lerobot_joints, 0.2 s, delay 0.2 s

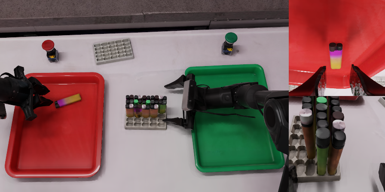R joints 3 125 -59 -93 -56 27, 373 -90 27, 19 83 -52, 98 -14 12, 100. L joints 13 116 -73 -41 57 -69, 394 256 68, 16 -52 -84, 96 29 1, 30. Camera -2 0 871, 43 -2 -90, -6 -100 0
{"right_j1.pos": 3.0, "right_j2.pos": 124.9, "right_j3.pos": -58.6, "right_j4.pos": -92.9, "right_j5.pos": -55.6, "right_j6.pos": 26.5, "right_grip.pos": 100, "left_j1.pos": 12.6, "left_j2.pos": 115.5, "left_j3.pos": -72.6, "left_j4.pos": -41.3, "left_j5.pos": 56.5, "left_j6.pos": -69.4, "left_grip.pos": 30}

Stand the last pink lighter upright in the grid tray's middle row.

{"right_j1.pos": 2.8, "right_j2.pos": 125.0, "right_j3.pos": -58.4, "right_j4.pos": -93.7, "right_j5.pos": -54.6, "right_j6.pos": 26.8, "right_grip.pos": 100, "left_j1.pos": 11.0, "left_j2.pos": 116.9, "left_j3.pos": -71.3, "left_j4.pos": -43.3, "left_j5.pos": 53.5, "left_j6.pos": -67.9, "left_grip.pos": 34}
